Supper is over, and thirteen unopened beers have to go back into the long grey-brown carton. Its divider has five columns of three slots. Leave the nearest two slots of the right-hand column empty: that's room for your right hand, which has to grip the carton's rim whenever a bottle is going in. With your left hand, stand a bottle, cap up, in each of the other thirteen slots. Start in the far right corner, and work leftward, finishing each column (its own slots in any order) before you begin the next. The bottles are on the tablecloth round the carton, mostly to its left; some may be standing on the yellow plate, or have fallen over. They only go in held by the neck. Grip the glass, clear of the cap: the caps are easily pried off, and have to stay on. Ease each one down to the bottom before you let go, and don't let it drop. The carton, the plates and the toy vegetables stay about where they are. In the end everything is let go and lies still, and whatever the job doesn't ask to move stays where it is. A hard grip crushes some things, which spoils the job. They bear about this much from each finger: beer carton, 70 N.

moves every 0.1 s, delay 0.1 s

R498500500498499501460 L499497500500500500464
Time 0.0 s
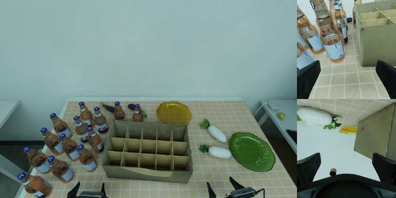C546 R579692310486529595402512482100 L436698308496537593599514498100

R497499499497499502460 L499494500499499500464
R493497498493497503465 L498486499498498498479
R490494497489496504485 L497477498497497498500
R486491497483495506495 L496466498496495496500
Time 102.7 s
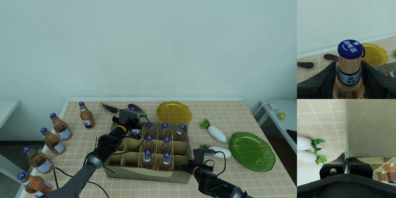C546 R553693332503577563400500505004 L482660376532535588594501466041

L503556501
L502549501
L502536500
L502527500
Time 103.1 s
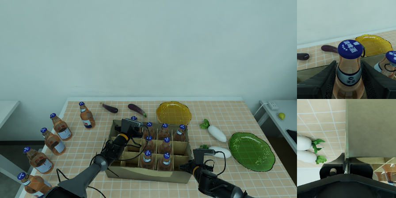C546 R553693332503577563400500505004 L482677376531538587594500466041

L502521499
L502520498500501500490
L501519497498501501490
L501519496497501501490
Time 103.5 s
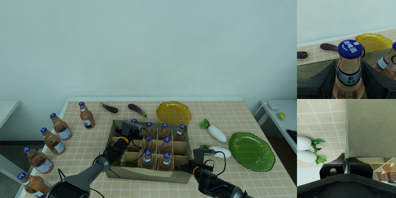C546 R553693332503577563400500505004 L482682377531536588594500466041

L500516496497501501524
L500513496498501501524
L500511497498500501519
L498536493490500504500
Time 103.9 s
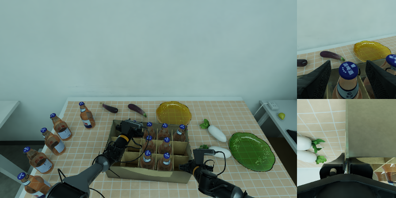C546 R553693332503577563400500505004 L483673379534524591594500465063

L496560490483500507500
L496566489481500508500
L496560490482500508500
L495546486485500506500
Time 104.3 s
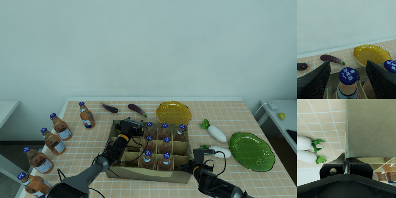C546 R553693332503577563400500505004 L483675378533526591594500466064

L494526483489500504500
L492504477494500502500
L490488471
L481483474499498500500
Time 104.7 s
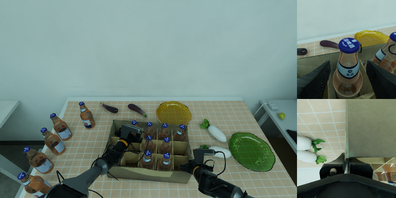C546 R553693332503577563400500505004 L481683372532537587594501465064

L473484479499496500500
L454491489499490500500
L437496497499484500500
L425502510499480501500
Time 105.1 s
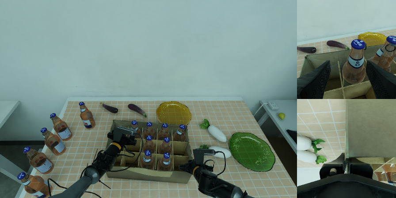C546 R553693332503577563400500505004 L471677367527536589596500471064

L420505520499479500500
L422505532499479500500
L426505543499480499500
L428499547501482500500
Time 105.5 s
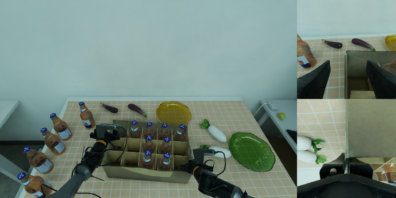C546 R553693332503577563400500505004 L446679374505538592600501495064

L426496545501483500500
L424496542501483500500
L424497540500484500500
L435502537500487500500
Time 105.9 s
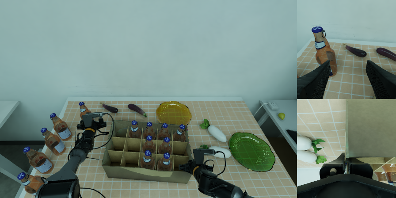C546 R553693332503577563400500505004 L422679390486537592599501514064

L445506534499490500500
L464508525499494499500
L477508519499496499500
L489504510
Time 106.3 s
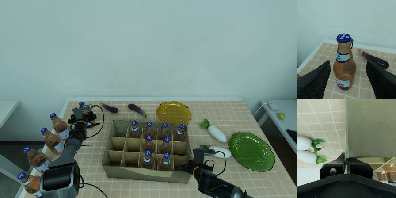C546 R553693332503577563400500505004 L405682401477537590597501525064

L494501505
L496499501
L496498500
L496497500
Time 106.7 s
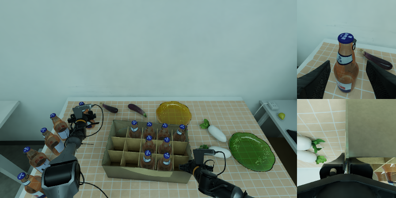C546 R553693332503577563400500505004 L404683403476538590597501525064

L497497500
L497498500
L498499500
hold
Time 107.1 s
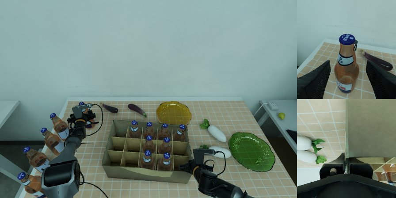C546 R553693332503577563400500505004 L404683403476538589597501526064

hold
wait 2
L498503506
L496506512
L495509518
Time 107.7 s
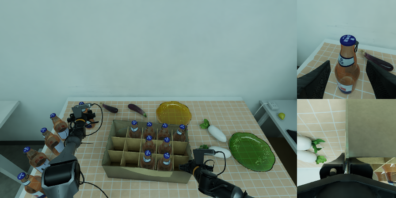C546 R553693332503577563400500505004 L403683404476538589597501526064

L494510521
L495509519
L495507517
L497504511
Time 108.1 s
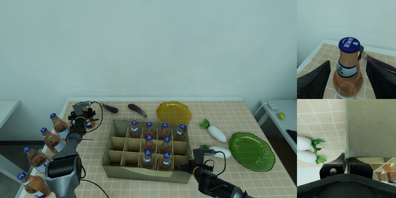C546 R553693332503577563400500505004 L401686410475538589596500526064

L499503506
L500501503500500500460
L501501501501500500460
L501500501500501501460
